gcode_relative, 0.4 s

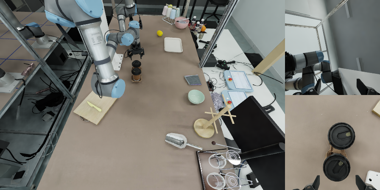R 305 -151 172, 0 1 -100, -97 -24 -1, 88. L 249 74 404, 3 -76 65, -21 63 75, 87. Camera 413 -1070 914, -3 57 -82, 100 6 1

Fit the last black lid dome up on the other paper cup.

T1 G91 G1 X-0.1 Y-0.5 Z-1.6 A0.0 B0.0 C0.0 S87.4
T2 G91 G1 X0.0 Y0.0 Z0.0 A0.0 B0.0 C0.0 S87.6
